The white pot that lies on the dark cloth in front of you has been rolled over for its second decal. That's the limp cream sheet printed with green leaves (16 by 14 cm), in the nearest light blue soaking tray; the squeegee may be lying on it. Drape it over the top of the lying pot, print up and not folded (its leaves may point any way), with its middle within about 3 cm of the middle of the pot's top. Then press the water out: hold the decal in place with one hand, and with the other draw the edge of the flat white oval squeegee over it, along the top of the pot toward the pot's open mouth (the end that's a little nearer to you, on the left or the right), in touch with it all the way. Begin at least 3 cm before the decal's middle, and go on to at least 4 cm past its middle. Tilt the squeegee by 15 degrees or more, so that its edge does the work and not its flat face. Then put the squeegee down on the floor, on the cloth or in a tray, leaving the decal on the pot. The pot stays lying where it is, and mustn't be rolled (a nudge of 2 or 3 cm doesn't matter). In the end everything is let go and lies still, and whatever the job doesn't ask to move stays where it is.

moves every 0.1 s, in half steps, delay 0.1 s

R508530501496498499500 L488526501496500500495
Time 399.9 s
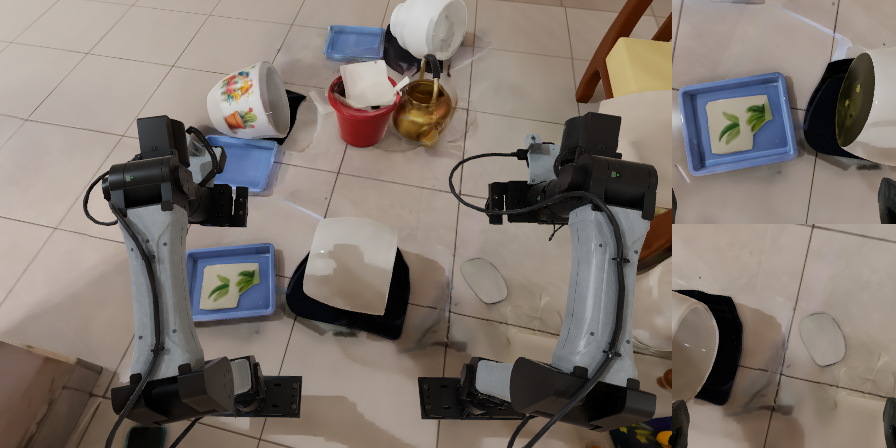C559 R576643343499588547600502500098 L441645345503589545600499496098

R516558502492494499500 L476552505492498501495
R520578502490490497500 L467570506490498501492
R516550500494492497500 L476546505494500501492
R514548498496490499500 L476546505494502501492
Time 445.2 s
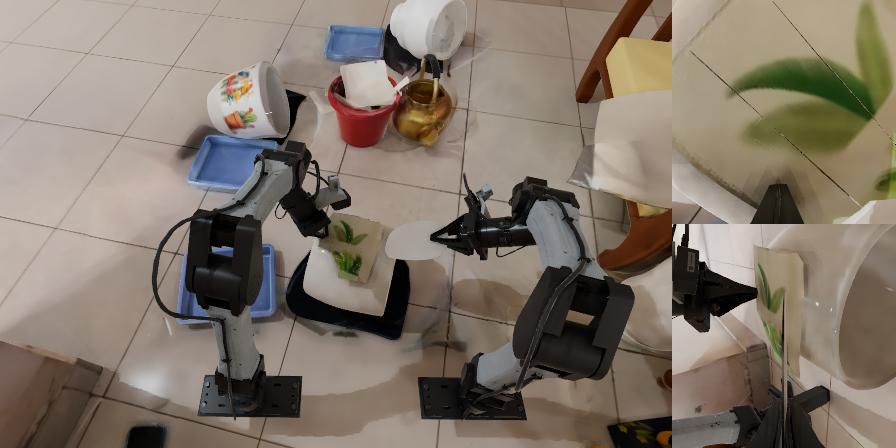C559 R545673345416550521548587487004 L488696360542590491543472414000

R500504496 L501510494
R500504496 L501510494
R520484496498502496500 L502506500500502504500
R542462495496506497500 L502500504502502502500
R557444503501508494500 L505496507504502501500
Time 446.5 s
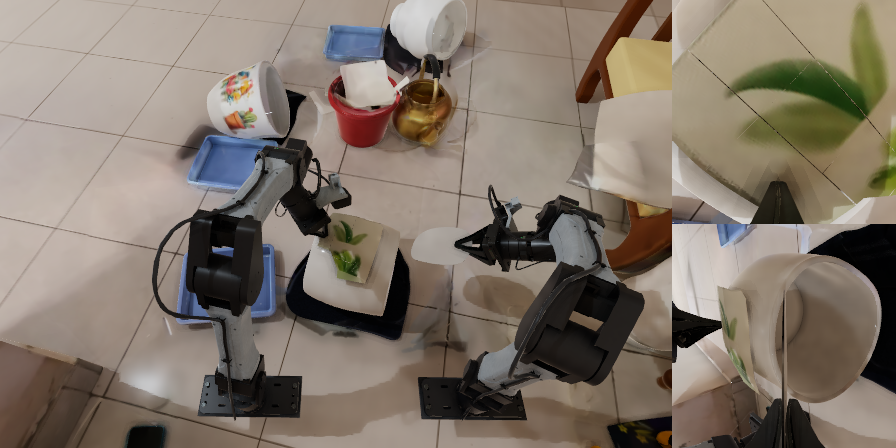C559 R561684345425556535552583480004 L488694360540591491543472414000

R515596492486510500500 L507444509506502497500
R513596490486512500500 L503442508506498497540
R513596490486512500500 L497442506508496497540
R513596488484512500500 L495442505508492499540
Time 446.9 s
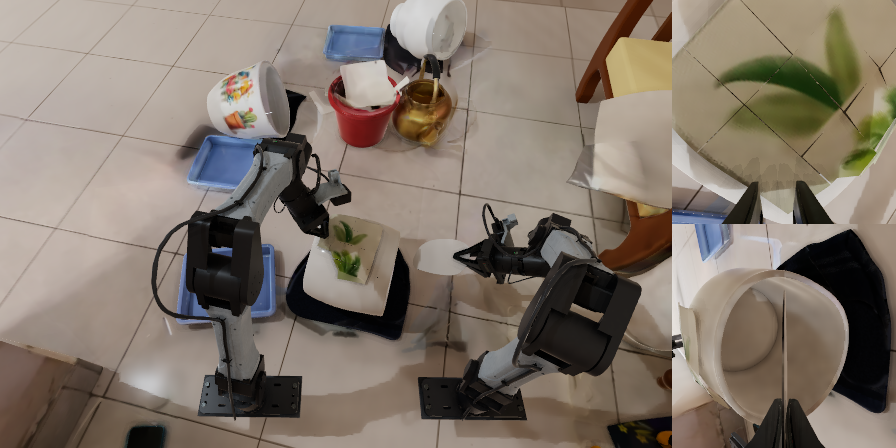C559 R563698346428558539553582477004 L487690358539591488544470415039

R513596488484512500500 L484440504514486498521
R513598488486512500500 L477436507518480500510
R510596487486512502500 L468436500520476500500
R510598485484510502500 L463446495518474500500
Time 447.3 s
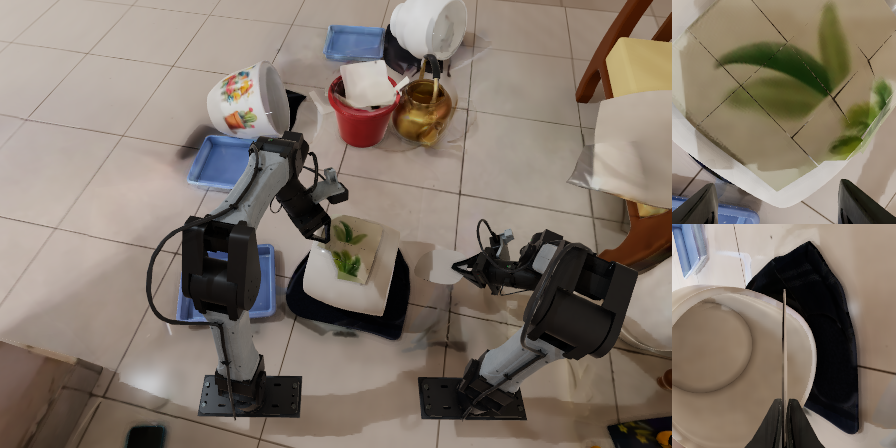C559 R566711346432559543553580473004 L485687357539592491549472417059

R508598485484510502500 L461456491514472500500
R508588487486510502500 L463458493512474501500
R502572484486508502500 L459456491512470502500
R500562486488504501500 L454454490514466502500
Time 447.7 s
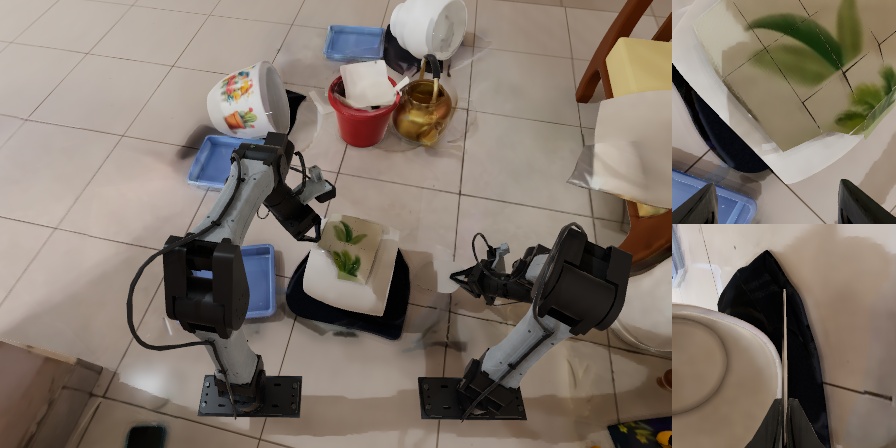C559 R568725345435561545552579468004 L479683355537593501561477424059

R499558488490502503500 L448452488517462504500
R496558486490502503500 L444452487517462504500
R507554475492502503521 L461460491514472502500
R520550463492500503521 L479470497510484501500
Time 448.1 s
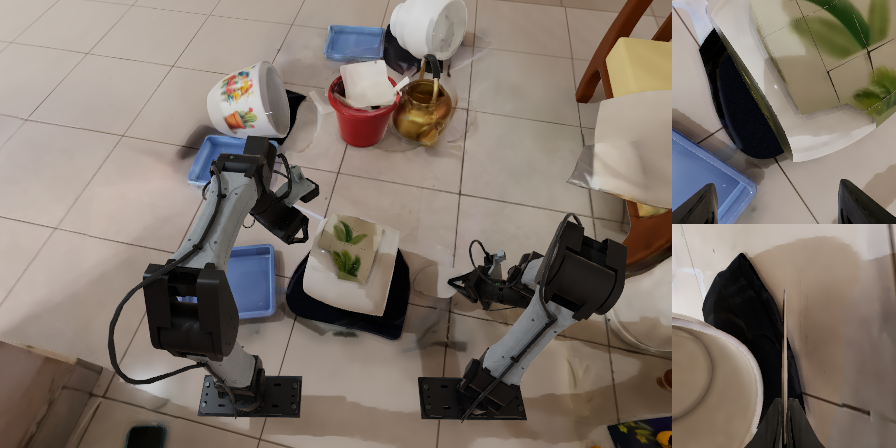C559 R568732345435561545552579467009 L472680353534593511573482434059

R526552463494498499512 L492476501508492499500
R526550469495496495500 L494478501506496499500
R526550479497494488500 L496478500508496499500
R528550480495494489500 L496476502508498499500
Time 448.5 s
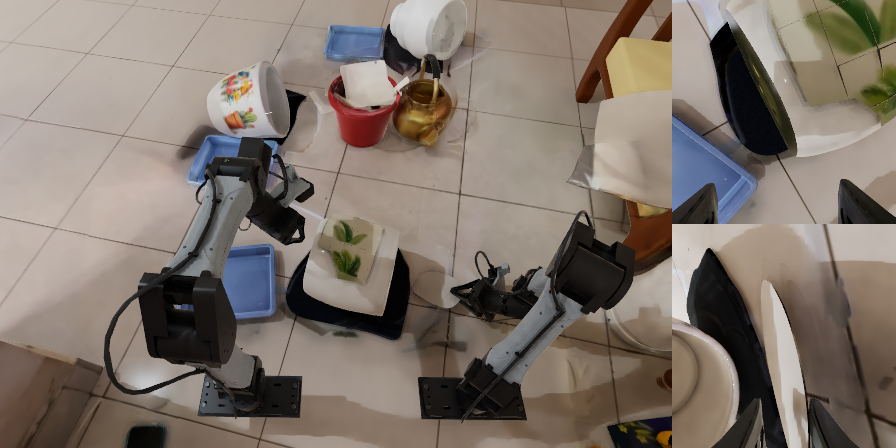C559 R573739340436563544550578463024 L471679353532594513576483437059

R533546476492494485500 L496478500508498499500
R543540472490494481500 L498482502
R548506466487494477521 L500488502
R546482466485492478521 L500494502
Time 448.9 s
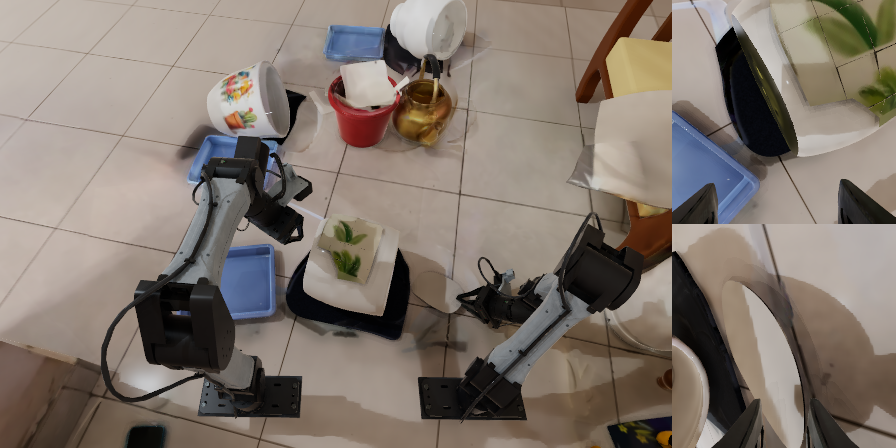C559 R578743335439568541554573458036 L470677353533593516576484437059

R540474479491492477510 L500494502
R536466498499492478500 L500494502
R522466501498494484500 L500496504
R516464500499496488500 L500496504
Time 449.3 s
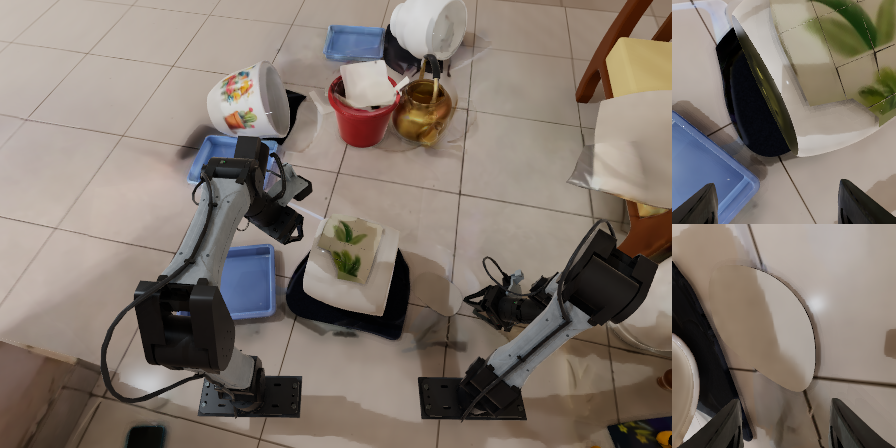C559 R581737332443574536560567456045 L470677353533593516576484437059

R516468502499496490500 L500494502
R512474502499496492500 L500496502
R512480502499496494500 L500496502
R513480504501496492500 L500496502
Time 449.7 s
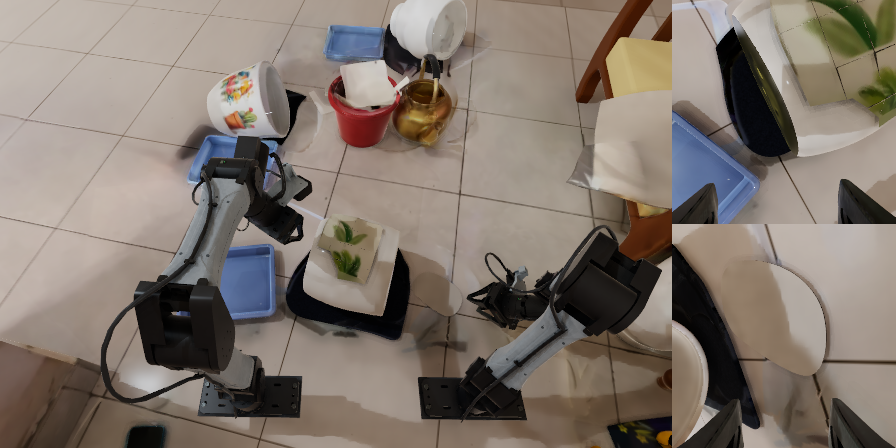C559 R582733332444575536561566456045 L470677353533593516576484437059

R513480506501496492500 L500496502
R513480506501496492500 L502496502
R513482504499496494500
R513488504499496494500
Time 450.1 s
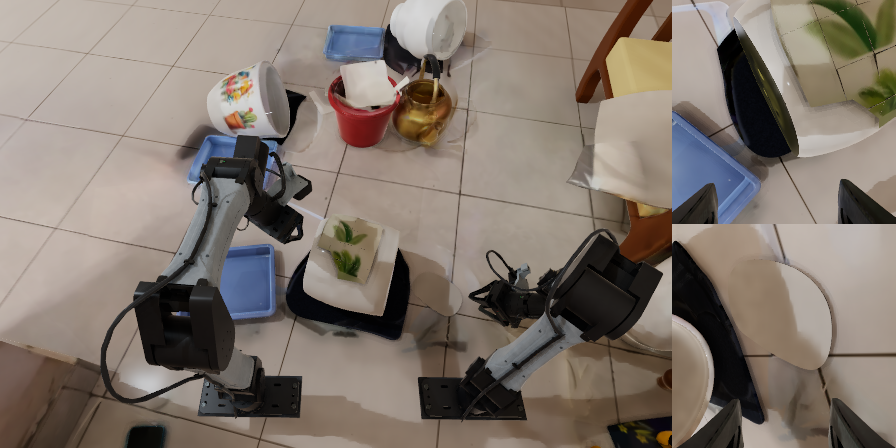C559 R582730332445576535561565456045 L470677353533593517576485437059

R513492506501496494500
R511494507501496494500
R511496505501496494500
R511496505501496494500
R511496505501496494500
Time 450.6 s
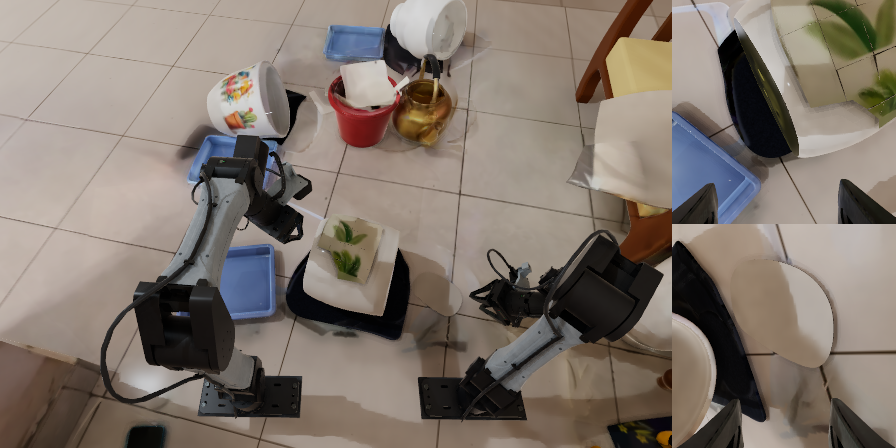C559 R582729332445576535562565456045 L470677353533593517576485437059

R509496505
R506498503
hold
hold
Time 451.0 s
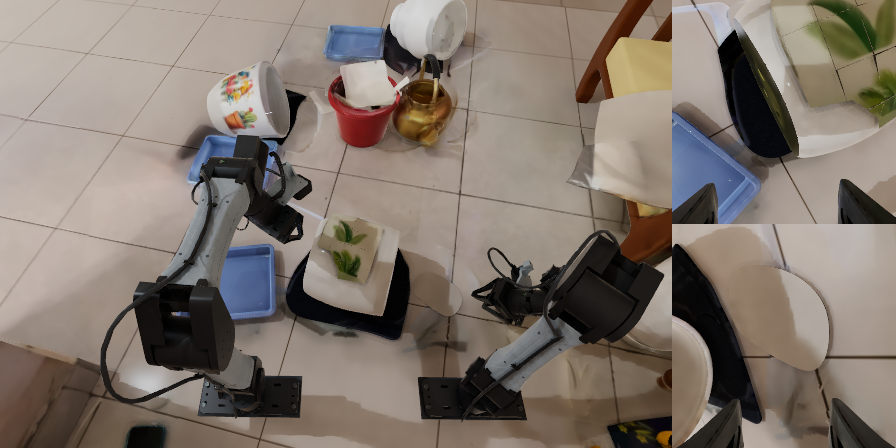C559 R584729333447577535564564457045 L470677353533593517576485437059

hold
hold
hold
hold
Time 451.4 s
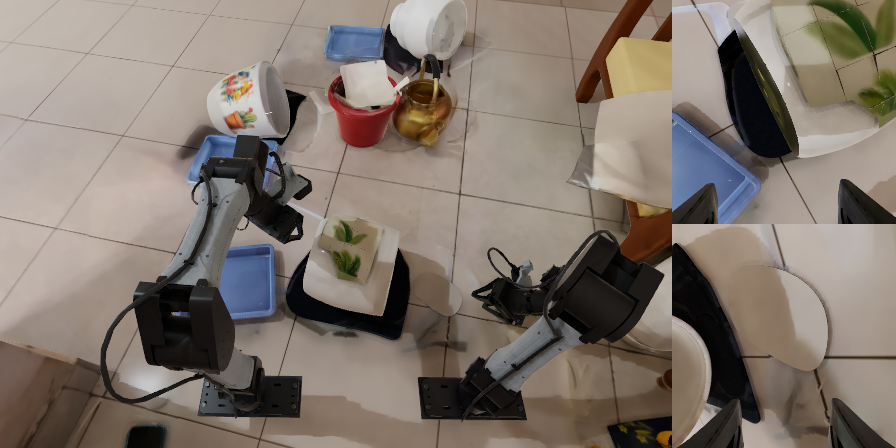C559 R584729333447577535564564457045 L470677353533593517576485437059

hold
hold
hold
hold
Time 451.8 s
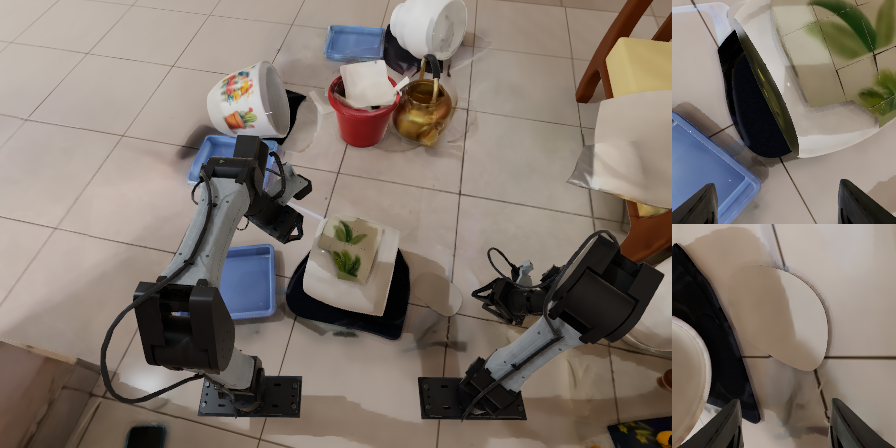C559 R584729333447577535564564457045 L470677353533593517576485437059

hold
hold
hold
hold
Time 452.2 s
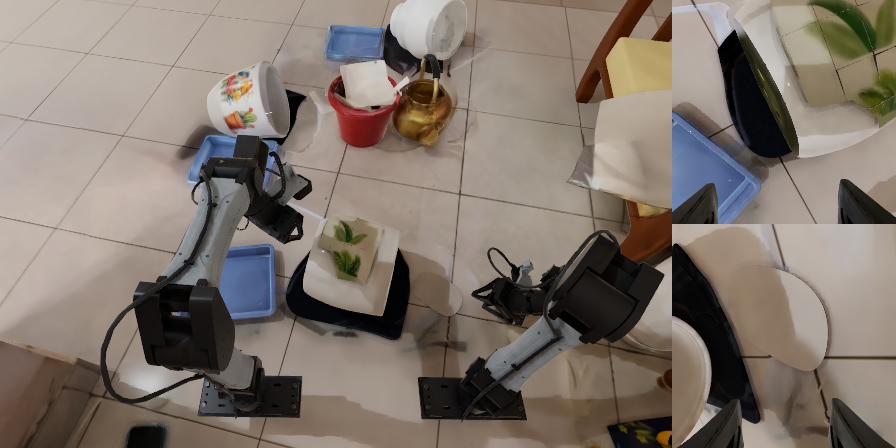C559 R584729333447577535564564457045 L470677353533593517576485437059

done
